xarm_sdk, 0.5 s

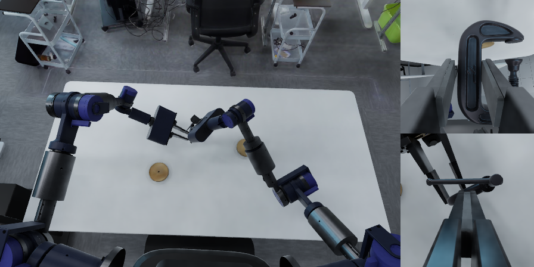R 548 54 183, 30 41 -86, 81 -59 1, 0. L 548 88 111, -13 -87 -48, 97 -20 10, 23. Camera 17 15 1236, 44 1 -90, 5 -100 1
right.set_servo_cartesian([548.1, 54.1, 183.2, 179.6, -30.5, 54.1])
right.set_gripper_position(0)
left.set_servo_cartesian([547.9, 87.8, 111.2, 167.6, 60.7, 67.3])
left.set_gripper_position(214)

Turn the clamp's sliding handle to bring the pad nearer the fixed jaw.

right.set_servo_cartesian([548.6, 59.4, 183.6, 179.7, -30.4, 54.2])
left.set_gripper_position(0)
